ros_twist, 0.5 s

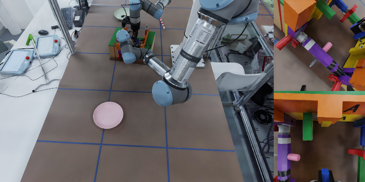R 438 -43 128, 1 0 -100, -16 -99 0, 14. L 449 130 123, -17 -43 -89, -80 -47 38, 76. Camera 377 1112 1026, 3 -58 -82, -100 -4 0

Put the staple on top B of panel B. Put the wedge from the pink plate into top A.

right_twist: {linear: {x: -0.006, y: 0.000, z: -0.008}, angular: {x: 0.00, y: 0.00, z: 0.00}}
right_gripper: {position: 0.000}
left_twist: {linear: {x: -0.001, y: 0.001, z: -0.001}, angular: {x: -0.05, y: -0.12, z: -0.27}}
left_gripper: {position: 0.076}
